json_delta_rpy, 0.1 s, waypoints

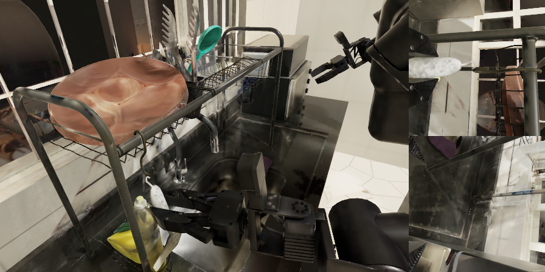R 266 -439 291, 75 33 -57, 38 -93 -3, 103. L 341 541 315, 97 20 -13, 20 -98 -1, 32. Camera 80 769 666, 48 -72 -51, -84 -54 -4

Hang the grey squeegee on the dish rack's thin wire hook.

{"left": {"position": {"x": -0.2, "y": 2.7, "z": -0.3}, "rotation": {"roll": 0.0, "pitch": 0.2, "yaw": -1.1}, "grip": 0.00}}
